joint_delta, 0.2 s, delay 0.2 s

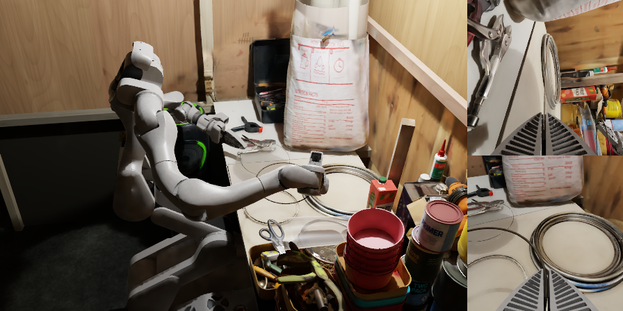R joints -44 -70 -19 -98 37 -30 67, 408 -217 200, 29 72 -63, 93 -37 0, 4. L joints 114 27 -32 -106 -97 57 -23, 227 246 71, 73 -65 -22, 8 -24 97, 2. Base. Camera -45 -1510 1237, 11 82 -56, 99 -13 0

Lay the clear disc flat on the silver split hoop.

R500500500500500500500496 L504483512471501493522498 B500500500
